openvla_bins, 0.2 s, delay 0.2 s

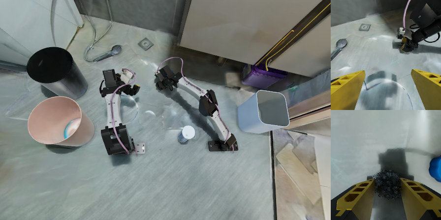R -32 -193 1165, -41 -3 91, 72 -62 31, 46. L -208 -167 947, 35 -37 86, 83 54 -11, 93. Camera 1045, 10 -34 -93

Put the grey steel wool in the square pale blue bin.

143 130 114 128 131 131 69 128 128 128 128 128 128 254
